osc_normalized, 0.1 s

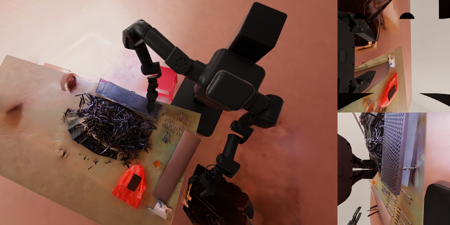R 229 -365 132, 75 18 -64, -23 97 0, 3. L 599 212 154, 82 -17 -54, -18 -98 3, 108. Camera 341 -132 1186, -16 -8 -98, -47 88 0

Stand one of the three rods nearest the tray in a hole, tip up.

[-0.002, 0.000, -0.010, 0.000, 0.000, 0.000, 0.99, 0.000, 0.000, 0.000, 0.000, 0.000, 0.000, -1.00]
